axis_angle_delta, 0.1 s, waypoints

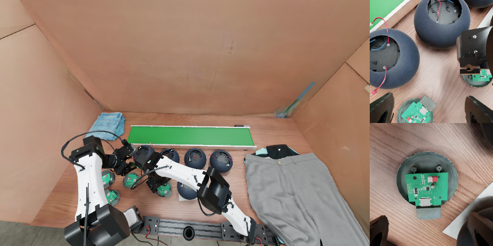R 175 152 93, -1 -1 -100, 71 -71 0, 75. L 230 287 216, 39 -44 -81, -72 -69 3, 65. Camera -46 13 850, 64 5 -76, 6 -100 -1

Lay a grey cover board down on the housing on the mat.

right position: -0.2 -0.2 -3.0; rotation: 0.67 0.74 -0.10 0.2; gripper: 7.4
left position: -0.1 2.8 0.4; rotation: -0.50 -0.61 -0.62 0.4; gripper: 6.5
